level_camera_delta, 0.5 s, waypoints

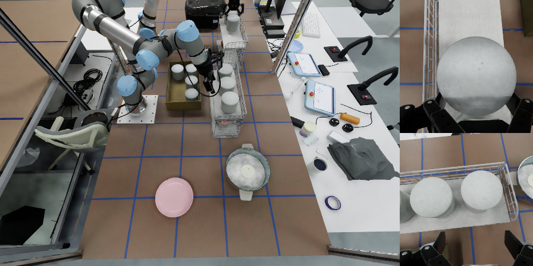R 66 672 651, 37 93 -3, -7 0 -100, 87. L 237 740 1377, 0 93 -38, -100 -1 -1, 83. Camera 1008, -1 87 49, 100 1 0

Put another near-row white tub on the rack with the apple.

R500501500500500500501 L500509500500500500460
